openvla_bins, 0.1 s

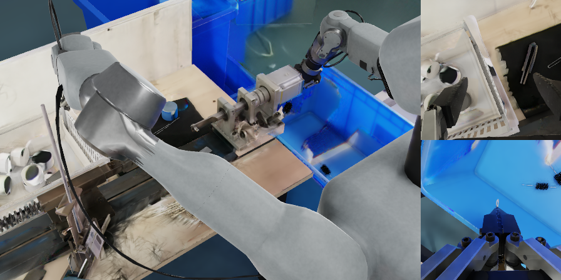R 274 -146 1659, -28 60 75, 88 48 -5, 1. L -316 -84 1279, -18 29 94, 96 -17 24, 74. Camera 1077, 0 -69 -72

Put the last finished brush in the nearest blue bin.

135 136 131 128 126 125 0 128 128 128 128 128 128 191
